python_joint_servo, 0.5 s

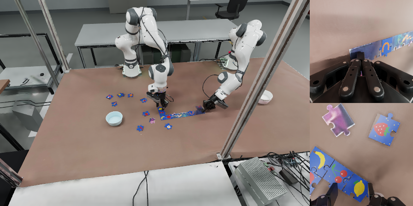R joints 33 27 -12 -124 13 152 61, 530 -321 34, 2 0 -100, -76 -65 -2, 53. L joints -20 56 -22 -87 -29 157 -6, 588 7 16, 1 -57 -82, 1 -82 57, 0. Camera 1492 -486 987, -73 9 -68, 12 99 0
right.servo_j([0.585, 0.473, -0.209, -2.172, 0.222, 2.652, 1.068])
right.gripper.move(0.053)
left.servo_j([-0.353, 0.974, -0.382, -1.519, -0.504, 2.737, -0.102])
left.gripper.move(0.000)

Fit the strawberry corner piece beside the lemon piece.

right.servo_j([0.800, 0.483, -0.412, -2.183, 0.401, 2.609, 2.034])
right.gripper.move(0.052)
left.servo_j([-0.356, 0.987, -0.381, -1.509, -0.503, 2.738, -0.103])
